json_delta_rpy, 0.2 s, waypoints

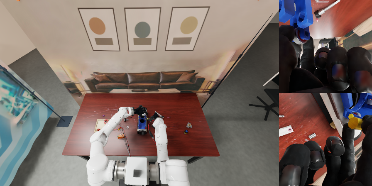R 470 -87 199, 12 88 -46, -53 45 72, 10, tips -46 -144 166, -21 -159 155, -30 -151 102, -14 -149 95, -3 -130 70. L 513 -52 198, -25 -50 -83, 63 -74 26, 22, tips -23 138 200, -8 160 188, -1 133 118, 2 131 100, 14 126 83. Camera -71 -30 1282, 63 4 -77, 4 -100 -2

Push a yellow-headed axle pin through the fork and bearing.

{"right": {"position": {"x": 2.0, "y": 0.2, "z": 1.1}, "rotation": {"roll": -0.2, "pitch": -0.2, "yaw": 0.0}, "grip": 0.03, "thumb": {"thumb_x": -0.1, "thumb_y": -0.2, "thumb_z": -0.1}, "index": {"index_x": -0.1, "index_y": -0.3, "index_z": 0.2}, "little": {"little_x": 0.0, "little_y": 0.0, "little_z": -0.1}}, "left": {"position": {"x": 0.0, "y": 0.2, "z": -0.1}, "grip": 0.16, "thumb": {"thumb_x": -0.4, "thumb_y": 0.1, "thumb_z": 0.0}, "index": {"index_x": -0.4, "index_y": 0.7, "index_z": 0.4}, "ring": {"ring_x": 0.0, "ring_y": 0.0, "ring_z": -0.1}, "little": {"little_x": 0.0, "little_y": 0.0, "little_z": 0.1}}}
